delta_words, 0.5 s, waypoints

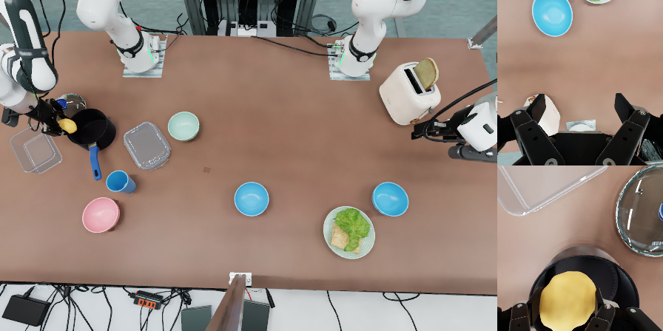R -733 900 466, 6 100 2, -13 -1 99, 60. L 496 637 293, -6 98 17, -99 -7 7, 89. Camera 1036, 0 95 32, 100 0 0

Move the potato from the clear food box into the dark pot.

R right 28 up 5 away 18 tipleft 3 close 41
